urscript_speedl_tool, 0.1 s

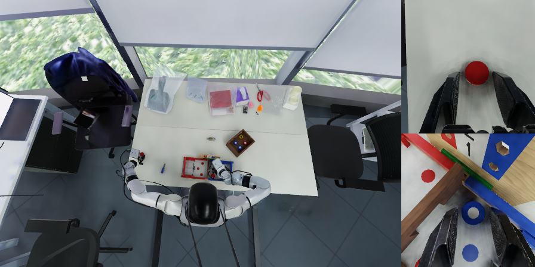R 103 1098 161, -38 75 54, 82 0 57, 33. L -381 1110 226, 15 75 64, 98 -1 -21, 37. Camera 1122, 1 95 32, 100 -1 0

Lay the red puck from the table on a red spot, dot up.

speedl(in_tool([0.000, 0.000, 0.000, 0.00, 0.00, 0.00]), a=5) # right
rq_move(156) # right
speedl(in_tool([-0.001, 0.007, 0.001, 0.00, 0.00, 0.00]), a=5) # left
rq_move(144) # left
